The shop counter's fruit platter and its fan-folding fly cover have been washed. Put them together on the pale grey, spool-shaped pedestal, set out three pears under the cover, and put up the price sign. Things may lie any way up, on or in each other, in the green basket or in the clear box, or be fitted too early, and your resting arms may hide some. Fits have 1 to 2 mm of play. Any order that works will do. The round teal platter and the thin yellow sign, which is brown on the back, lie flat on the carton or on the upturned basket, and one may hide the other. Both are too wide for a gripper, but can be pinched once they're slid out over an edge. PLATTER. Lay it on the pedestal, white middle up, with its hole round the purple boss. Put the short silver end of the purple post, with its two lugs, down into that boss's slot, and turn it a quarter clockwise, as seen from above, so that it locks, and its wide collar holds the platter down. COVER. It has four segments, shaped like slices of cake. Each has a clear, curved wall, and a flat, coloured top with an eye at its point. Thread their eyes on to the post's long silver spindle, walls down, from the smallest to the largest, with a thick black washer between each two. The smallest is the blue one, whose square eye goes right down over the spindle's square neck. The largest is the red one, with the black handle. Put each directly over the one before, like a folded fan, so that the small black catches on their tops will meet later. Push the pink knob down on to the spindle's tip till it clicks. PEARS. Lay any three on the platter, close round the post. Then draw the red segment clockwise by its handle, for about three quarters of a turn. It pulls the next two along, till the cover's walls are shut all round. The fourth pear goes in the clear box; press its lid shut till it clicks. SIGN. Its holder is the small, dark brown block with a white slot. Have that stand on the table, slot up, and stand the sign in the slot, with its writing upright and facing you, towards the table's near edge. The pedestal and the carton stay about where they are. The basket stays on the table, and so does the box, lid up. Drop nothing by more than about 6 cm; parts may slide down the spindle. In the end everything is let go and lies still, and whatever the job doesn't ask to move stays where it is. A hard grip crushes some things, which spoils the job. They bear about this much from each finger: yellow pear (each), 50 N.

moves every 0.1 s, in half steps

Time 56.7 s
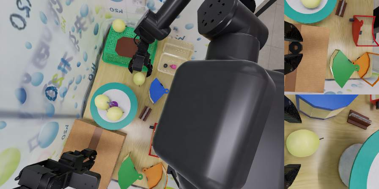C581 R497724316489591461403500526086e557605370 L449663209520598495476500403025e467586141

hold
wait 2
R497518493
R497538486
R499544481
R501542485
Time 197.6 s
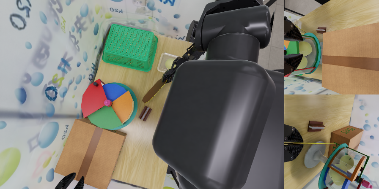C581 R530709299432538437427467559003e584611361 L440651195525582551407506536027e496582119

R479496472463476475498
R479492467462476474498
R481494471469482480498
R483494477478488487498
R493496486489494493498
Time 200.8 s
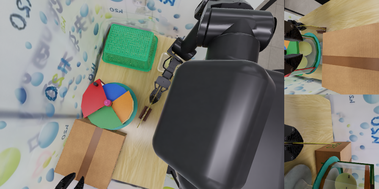C581 R514717270452531418414499551003e575630351 L440651195525582551407506536027e496582119

R500514500
R502516499
R501512502
R501510502
R500512500
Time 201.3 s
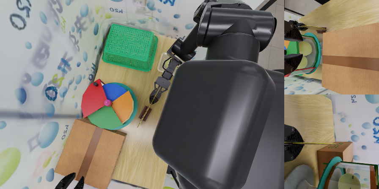C581 R514720270452531418414499551003e575632349 L440651195525582551407506536027e496582119

R500512500
R500508500
hold
hold
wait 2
R497500503500488500498
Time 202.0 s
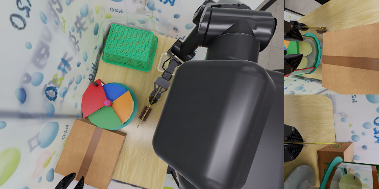C581 R514721270453531417413500549003e573634348 L440651195525582551407506536027e496582119

R491500505500478500498
R480500510501476502498
R480498510501474502498
R479498508501474502498
R479500508501476502498
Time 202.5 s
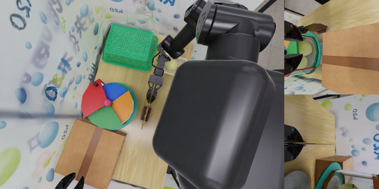C581 R511721272474531408404500527003e566635348 L440651195525582551407506536027e496582119

R484500504501488502528
R492500501501498502528
R500500500500500500522
R500500500500500500508
hold
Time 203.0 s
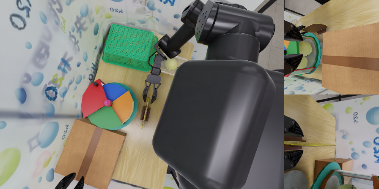C581 R510721272477531408403499524029e563636348 L440651195525582551407506536027e496582120

hold
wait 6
R503490514 L496516508488500502500
R508482527 L494530517477500502500
R513472546 L491544538465502504500
R517464558 L486558544455502506500
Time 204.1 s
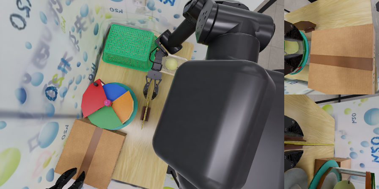C581 R511716279477531408403499524029e565632352 L438660198522592532406511533027e487586125

R516452554499500498505 L491560555453502505507
R514444542499500498505 L494564552453502505507
R510446520500500500509 L494566552453502505507
R506452504500500500507 L494568547450500504500
R503472497500498500505 L488566541448500504505
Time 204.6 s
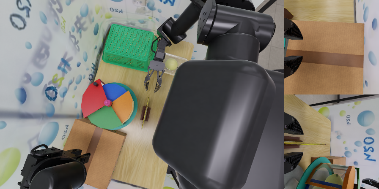C581 R513704286477531408403499524038e568620361 L435677211518598489405520525035e462594152

R502492499 L479564536447502507500
L485552529457500505500
L490538519467500504500
L493518505484500502500e487490563
L496506500e494486524
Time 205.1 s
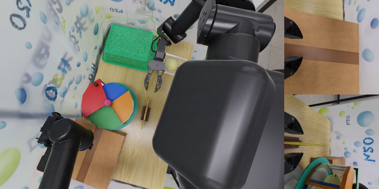C581 R513703286477531408403499524039e568619361 L433687217516591463405524519038e451594181

L490496497
hold
hold
hold
hold
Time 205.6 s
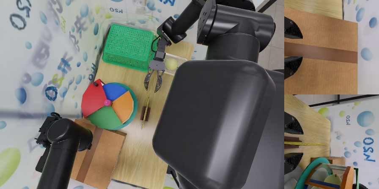C581 R513704286477531408403499524039e568619361 L432687217515591462405524519038e451593181

hold
hold
hold
hold
hold
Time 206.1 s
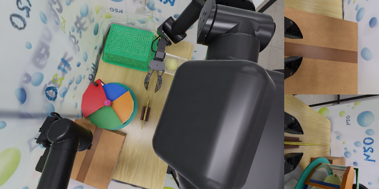C581 R513704286477531408403499524039e568619361 L432687217515591462405523519038e451593181

hold
hold
hold
hold
hold
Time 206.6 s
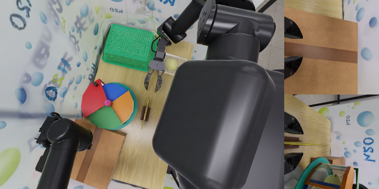C581 R513704286477531408403499523039e568619361 L432687217515591462405523519038e451593181

done
